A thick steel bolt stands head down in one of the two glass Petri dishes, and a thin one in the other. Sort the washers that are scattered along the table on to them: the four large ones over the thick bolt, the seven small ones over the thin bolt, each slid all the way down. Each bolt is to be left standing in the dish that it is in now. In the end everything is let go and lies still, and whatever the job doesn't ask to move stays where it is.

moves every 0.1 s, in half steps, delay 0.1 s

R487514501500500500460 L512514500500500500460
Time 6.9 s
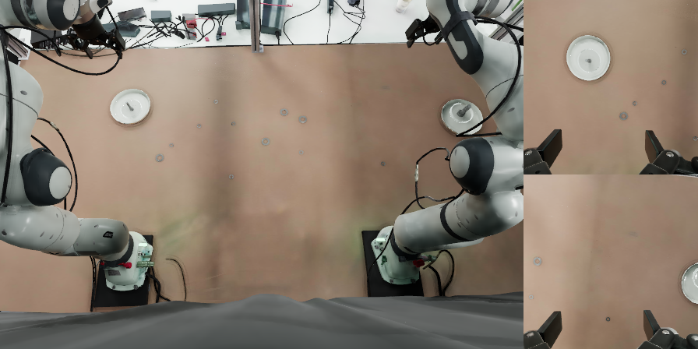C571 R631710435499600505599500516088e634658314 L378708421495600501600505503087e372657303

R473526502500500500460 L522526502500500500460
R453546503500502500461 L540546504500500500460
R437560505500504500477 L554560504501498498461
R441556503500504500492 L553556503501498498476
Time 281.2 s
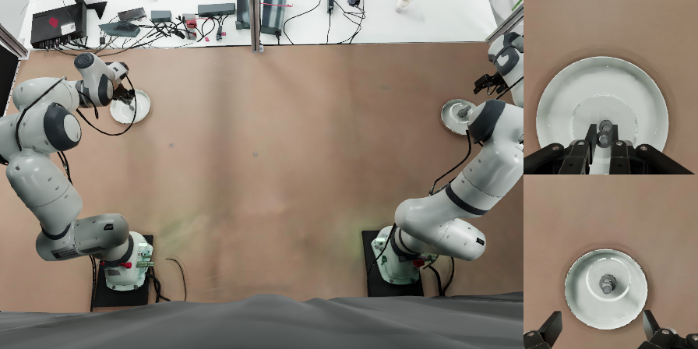C571 R731783439500600500600500504088e665683344 L349811446499599517600500504018e359678340

L501532503
L501534506
L500532507
L500528507
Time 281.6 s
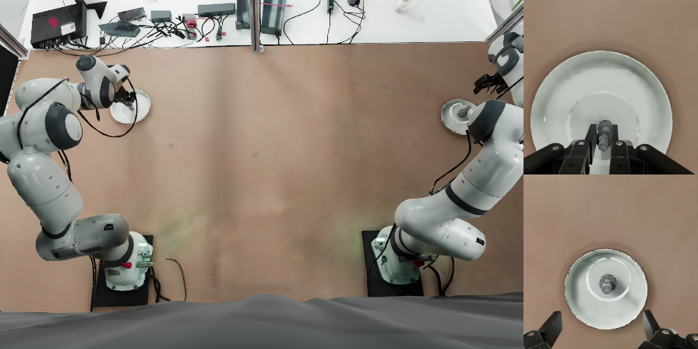C571 R731783439500600500600500504088e665683344 L349814445499599516600500503018e359679341

L499524509
L499518509
L499514509504500500514
L501508510504500500513
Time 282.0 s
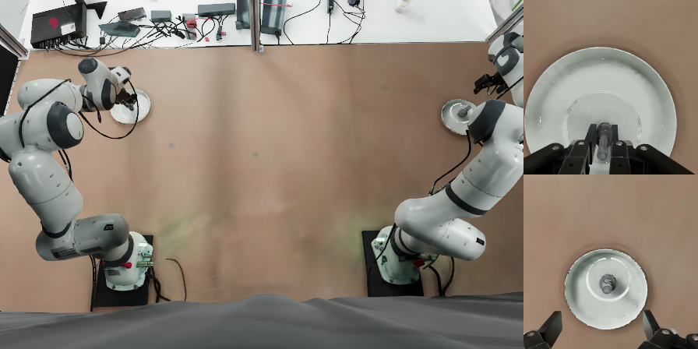C571 R731783439500600500600500504088e665683344 L349817445499599516600500503018e358680342

L501506510504500500513
L501506510504500500505
L499484509504500500516
L500464507503500499516
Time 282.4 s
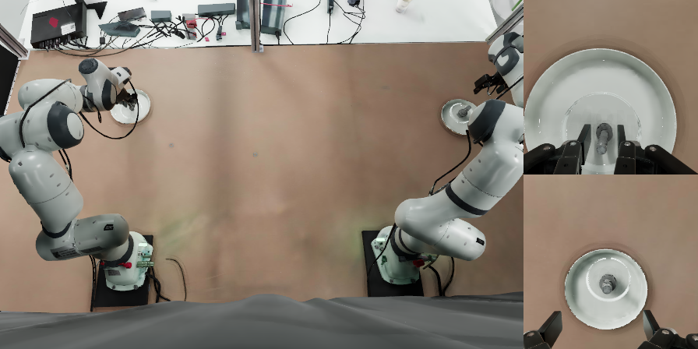C571 R731783439500600500600500504088e665683344 L349817445499599517600500503031e359680342

L500424504503500499516
L499386502
L537374479498500499500
L576376458
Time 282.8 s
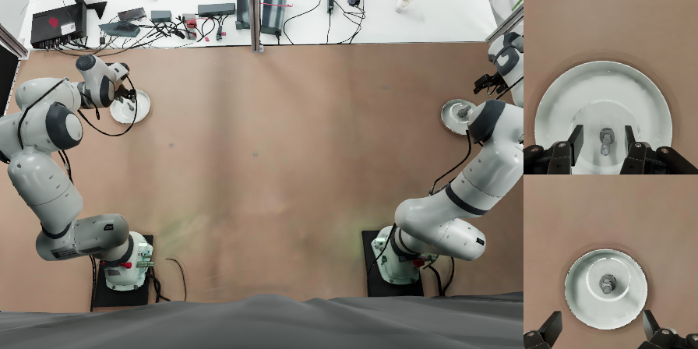C571 R731783439500600500600500504088e665683344 L349810448498598519600501503047e359678340

L602416444495498497500
L613456434492500497500
L608486431492500497500
L577498442494500498500
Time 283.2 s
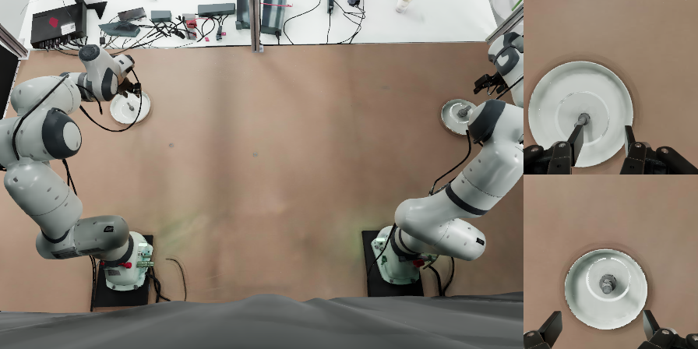C571 R731783439500600500600500504088e665683344 L362798444499598518600501503047e364671332

L570502445494500498483
L571500448496500500483
L579498446497500501484
L570492454
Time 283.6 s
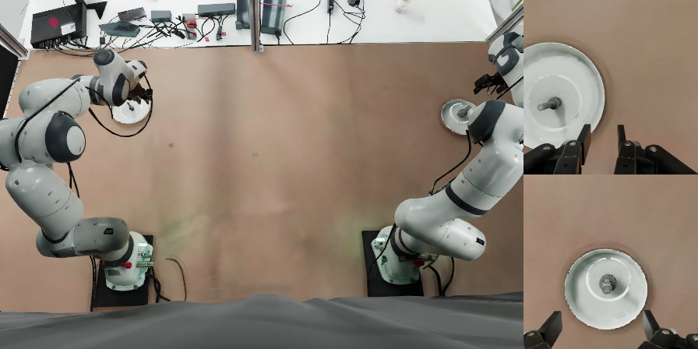C571 R731783439500600500600500504088e665683344 L374800439499599514600500503031e368670331

L575490453498500499500
L576490451
L580494449
L567492455
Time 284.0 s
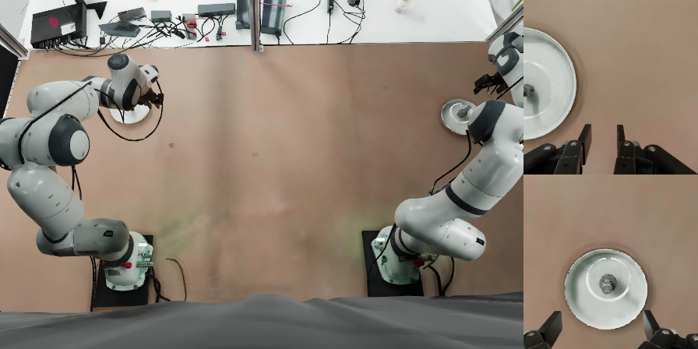C571 R731783439500600500600500504088e665683344 L385802434499599513600500503030e371669330

L570494454498500499500
L572494454
L582494450
L567492455497500501500
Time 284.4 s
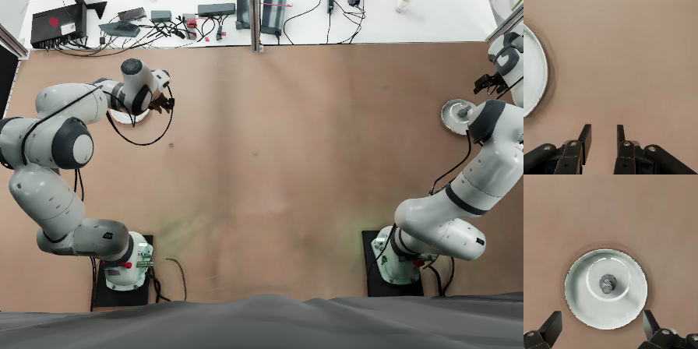C571 R731783439500600500600500504088e665683344 L398804428500599512600500504030e375668329

L570492454
L572492454
L577494450497500501500
L564494455
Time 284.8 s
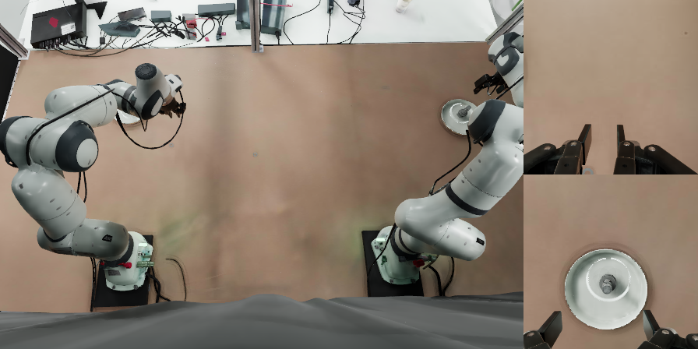C571 R731783439500600500600500504088e665683344 L410805424499599511600500504030e378668328

L567494455
L570496454497500501500
L576498451
L566498456496500500500
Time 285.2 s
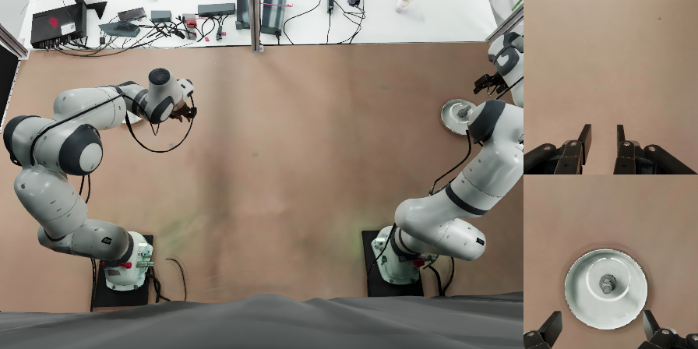C571 R731783439500600500600500504088e665683344 L421806419500599510600500504030e382668327

L568502456
L570504457494500501500
L577508457494500501500
L566508464494500501500
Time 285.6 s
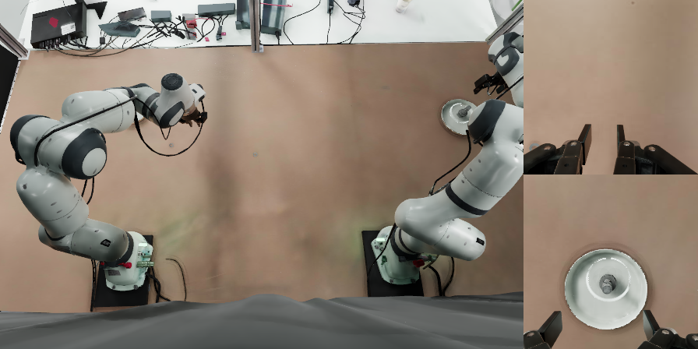C571 R731783439500600500600500504088e665683344 L432806413500600509600500504030e385668326

L572510465494502501500
L575512467493500500500
L585514467493500500500
L574512474
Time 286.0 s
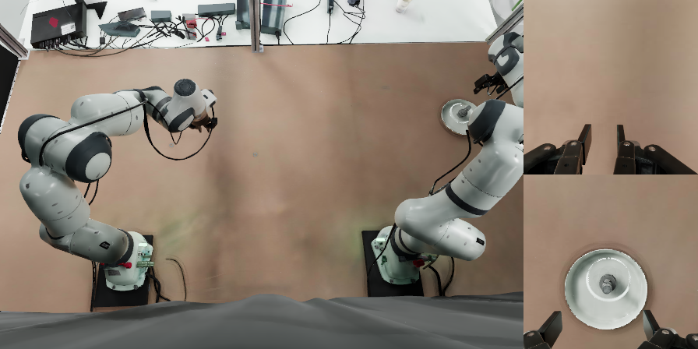C571 R731783439500600500600500504088e665683344 L441807408500600508600500504030e388669326

L578512474
L581512473
L588514470494500501500
L574512474494500501500
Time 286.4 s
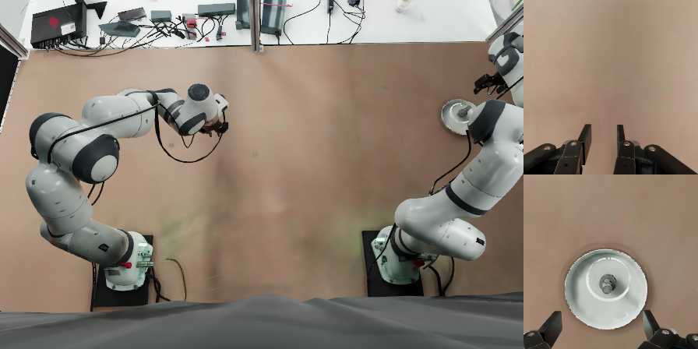C571 R731783439500600500600500504088e665683344 L452809404500600507600500504030e392671327

L577512473493500500500
L581512473493500500500
L588514470493500500500
L575512475
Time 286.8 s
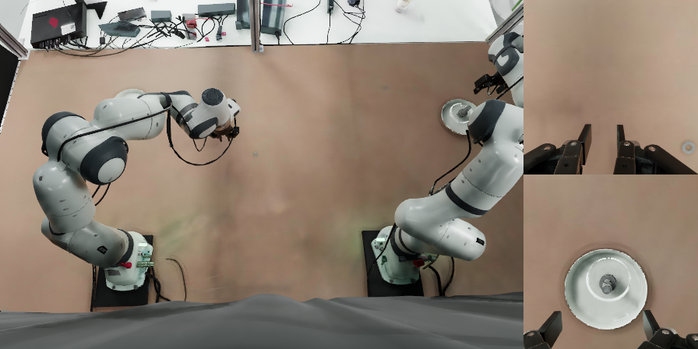C571 R731783439500600500600500504088e665683344 L463810399500600505600500504030e397673328

L579514472
L582516472
L589518469494500501500
L577516473494500501500
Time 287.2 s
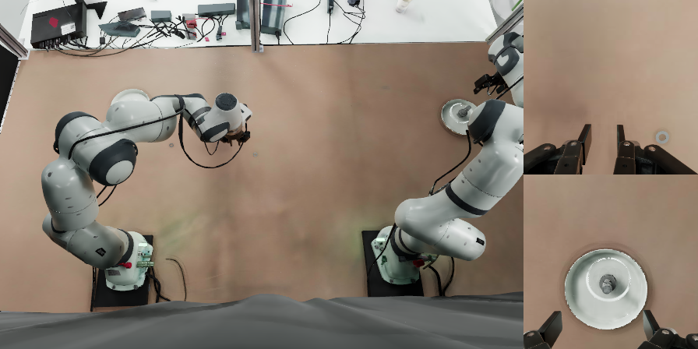C571 R731783439500600500600500504088e665683344 L474812395500600504600500504030e402676329

L572520477493500500500
L562524480493500500500
L555524485493500500500
L549524486
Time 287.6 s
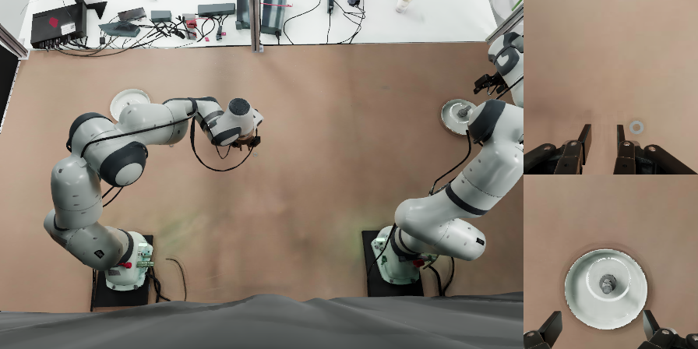C571 R731783439500600500600500504088e665683344 L485816390500600502600500503030e407681331

L544520487
L533512490
L524512492
L518512495
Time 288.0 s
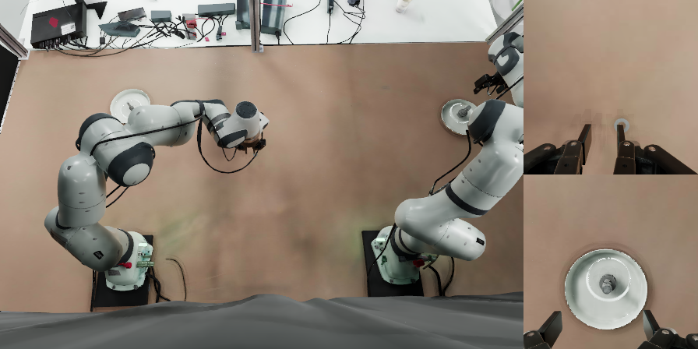C571 R731783439500600500600500504088e665683344 L489819389500600501600500503030e410684332

L514514497
L514516497
L515516495
L517516496
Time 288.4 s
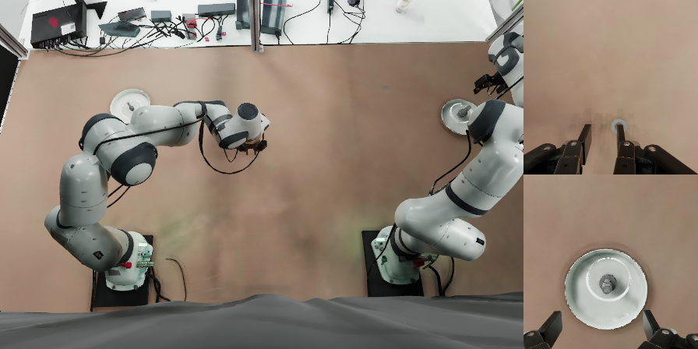C571 R731783439500600500600500504088e665683344 L489821388499600501600501503030e411685333

L515512498
L514506500
L512502500
L511500502
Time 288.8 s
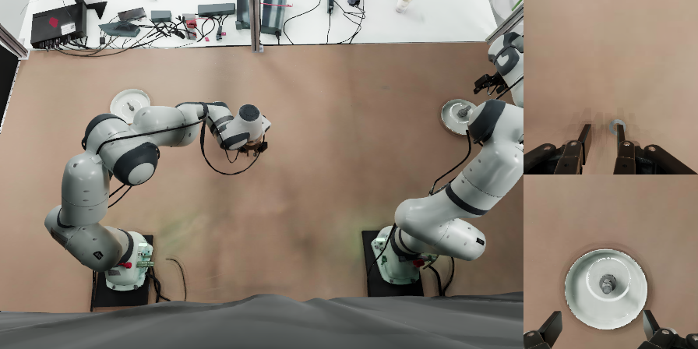C571 R731783439500600500600500504088e665683344 L490823388499600500600501503030e412686333

L509498501
L508500498
L505500496
L502500497
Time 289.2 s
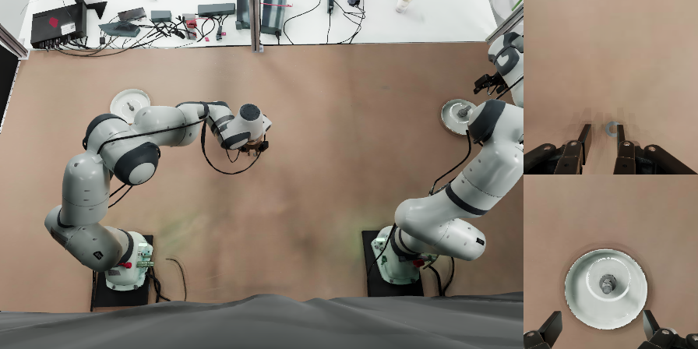C571 R731783439500600500600500504088e665683344 L491823388500600501600500503030e412687334

hold
hold
hold
hold
hold
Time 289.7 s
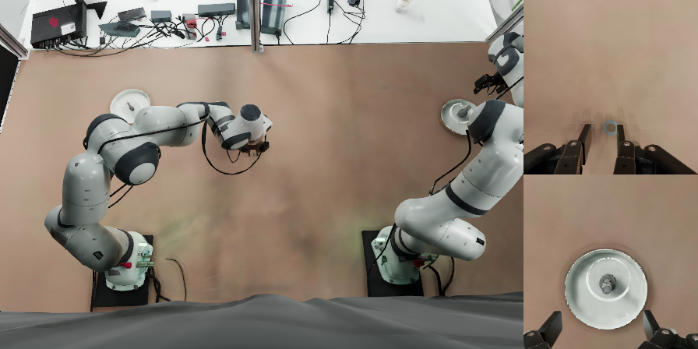C571 R731783439500600500600500504088e665683344 L492823388500600500600500503030e412687334

hold
hold
hold
L506504499
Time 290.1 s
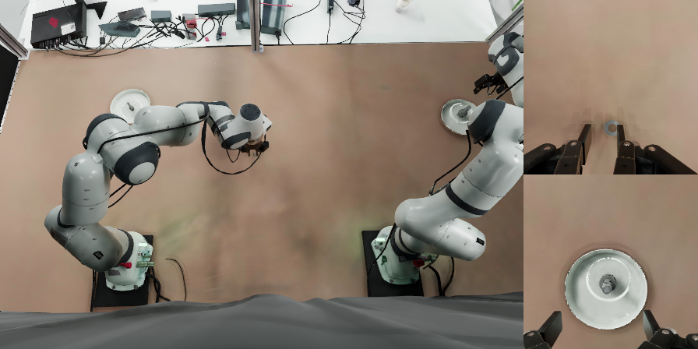C571 R731783439500600500600500504088e665683344 L491823388500600500600500504030e412687334

L512508500
L516510501
L516512501
L513514501
L509514501
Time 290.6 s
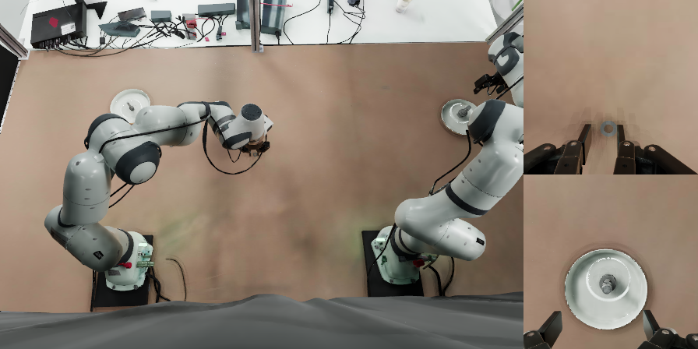C571 R731783439500600500600500504088e665683344 L493823388500600500600500503030e412688335

L506514502
L504512500
L504510500
L504510500
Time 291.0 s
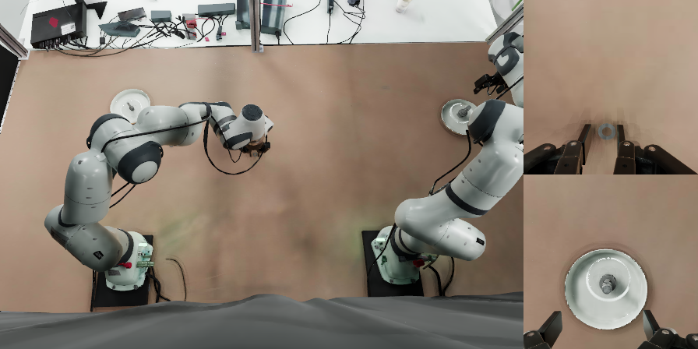C571 R731783439500600500600500504088e665683344 L493825388500600499600500503030e413689335

L506508502
L506506502
L506504502
L506504502
L506504502
L506504502
L504504500
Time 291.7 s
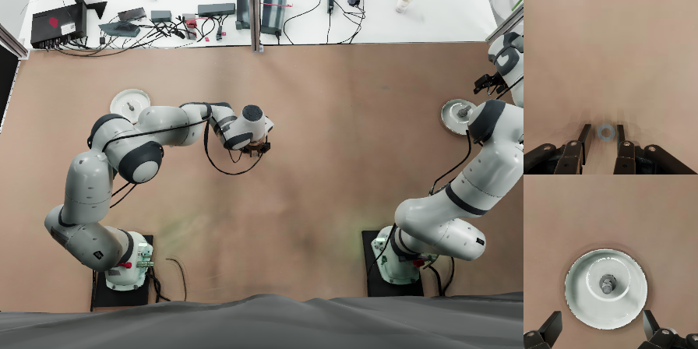C571 R731783439500600500600500504088e665683344 L493826388500600499600500503030e413690335

L502504501
L500504504
L498504503
L498504503
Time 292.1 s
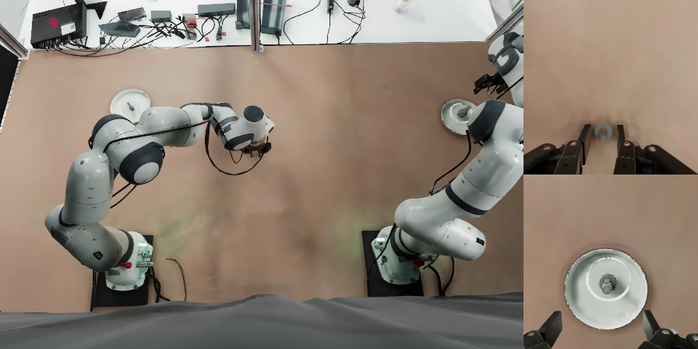C571 R731783439500600500600500504088e665683344 L494826388499600500600501503030e414690335

L497504501
L497504501
L497504501
L497504501
L496502500
L497498498
L497498498500500500495
L497498498500500500495
hold
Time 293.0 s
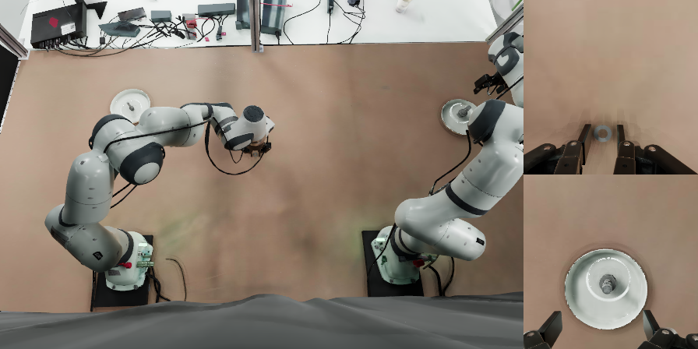C571 R731783439500600500600500504088e665683344 L494826389500600500600500503028e414690335

L498500496
L498500496
L498500496
L498500496
L498500496
L498500496
L498500496
L498498496498500499494
L498498496498500499494
L498498496498500499474
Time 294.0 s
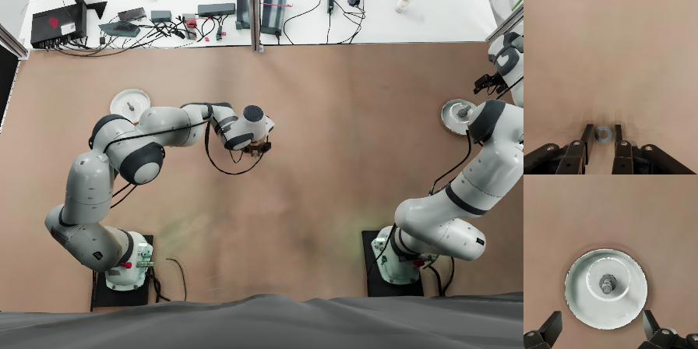C571 R731783439500600500600500504088e665683344 L494825389500600501600500504023e414690335

L496496495498500499480
L496496495498500499481
L496496495498500499482
L496496495
L496496495
L496496495
L496496495
L496496495
L496496495
L496496495
L496496495
L496496495
L496496495
L496496495
L496496495
L496496495
L496484495
L496472495
L480450502
L467426507
L439420518
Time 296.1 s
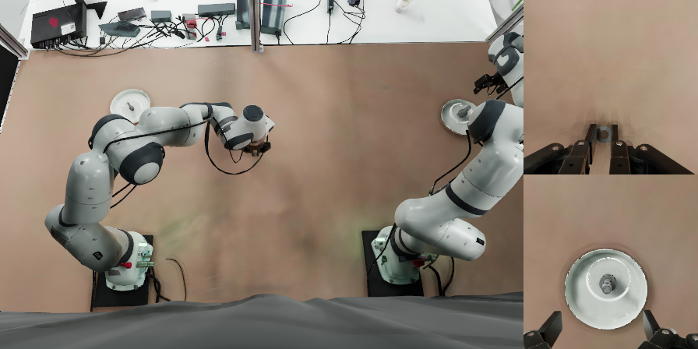C571 R731783439500600500600500504088e665683344 L493824390500600501600500504018e412689335

L417418523
L404428520
L399440516494502501490
L400450515494504498490
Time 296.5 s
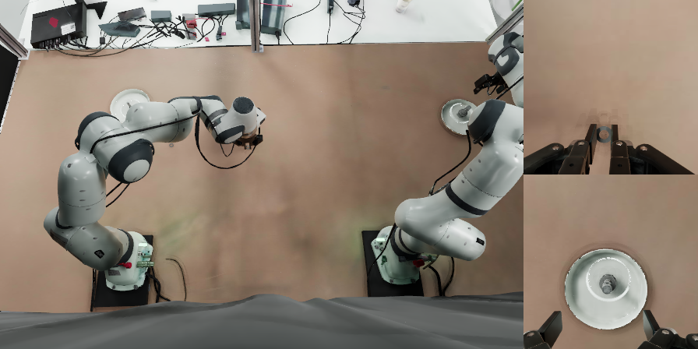C571 R731783439500600500600500504088e665683344 L484818395499600503600501505018e408684334

L406456514494504498490
L408460515495504497490
L409460516495504497490
L411460517496502495490
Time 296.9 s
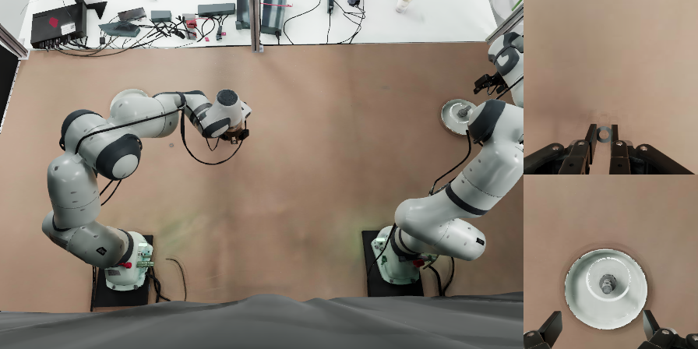C571 R731783439500600500600500504088e665683344 L468816401498600501600502505018e400679334

L410460518496502495490
L409460520
L411460521
L409460523
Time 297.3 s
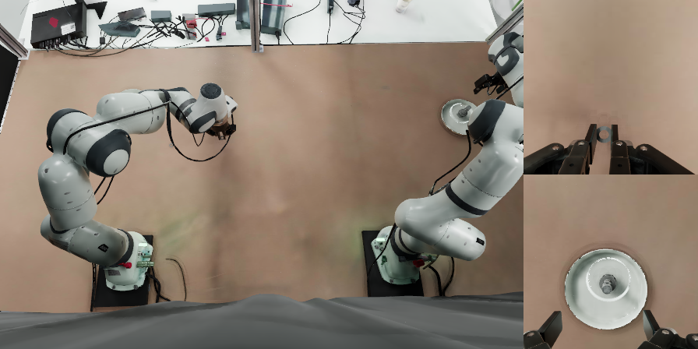C571 R731783439500600500600500504088e665683344 L454815405498600500600502505018e394676334

L409460523
L411460521
L411460521
L412460522
